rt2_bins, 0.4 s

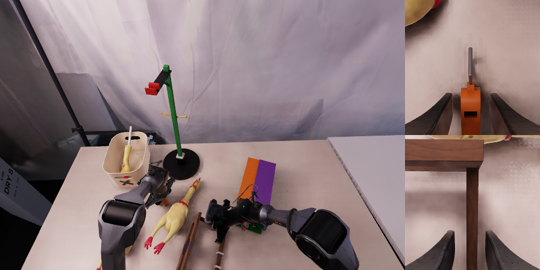R 275 15 42, 16 52 -84, 96 -29 0, 28. L 403 238 23, 10 12 -99, 77 -63 0, 37. Camera -63 51 894, 70 -1 -71, -3 -100 -2

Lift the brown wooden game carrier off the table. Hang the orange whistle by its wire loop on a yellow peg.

0 128 128 128 128 128 128 183 128 128 127 128 128 128 163
